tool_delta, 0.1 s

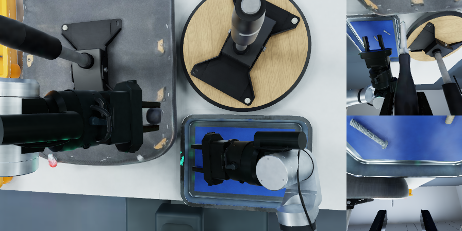R -78 764 -149, -78 62 -7, 7 -2 -100, 43. L -140 554 -33, 54 84 -1, 5 -2 100, 29. Camera 866, -18 98 -6, 98 18 0

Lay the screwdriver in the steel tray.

R492491496500498500501 L501500500500500500471
